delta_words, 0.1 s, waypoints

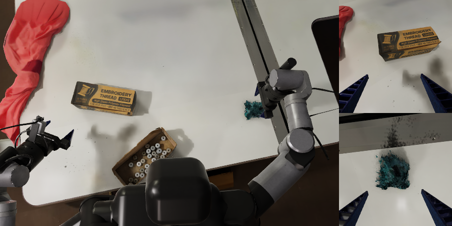R 428 1138 387, 1 100 0, 12 0 -99, 103. L -431 999 248, 27 60 75, 94 1 -35, 103. Camera 1221, 1 96 29, 100 -1 0

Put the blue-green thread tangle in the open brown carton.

R right 6 down 6 away 2 cw 2 open 1
